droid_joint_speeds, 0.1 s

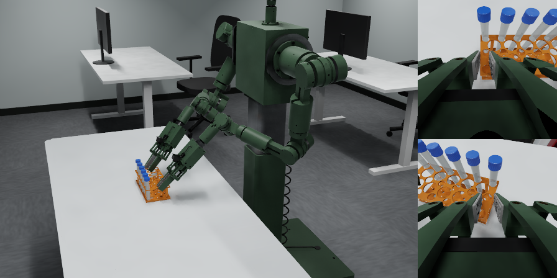R joints 120 -88 18 88 -8 -68 -122, 545 -82 61, 66 24 -71, 34 -94 0, 24. L joints -82 -109 150 -91 54 77 -57, 536 110 61, 71 0 -71, 0 -100 0, 17. Torso joints 212. Base. Camera 899 1808 883, -29 -89 -34, -95 31 0

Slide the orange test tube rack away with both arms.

[0.03, -0.01, 0.02, 0.06, 0.03, -0.07, -0.03, 0.80, -0.01, -0.02, 0.02, -0.06, 0.00, 0.06, 0.05, 0.87, 0.000, 0.000, 0.000, 0.00]
